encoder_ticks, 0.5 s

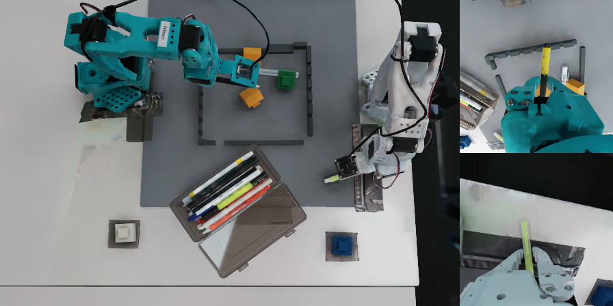R joints -87 -27 62 49 18, -142 -231 14, -10 1 -99, -96 -27 10, 10. L joints 10 -25 26 83 -92, -15 69 89, -2 -8 -100, 99 -12 -1, 10. Camera -255 -14 863, 15 5 -99, 6 -100 -4
1060,1740,2757,2609,2257,10,2157,1762,2346,2991,1003,10

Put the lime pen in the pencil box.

1061,1641,2636,2836,2258,0,2408,1848,2290,2915,1472,0
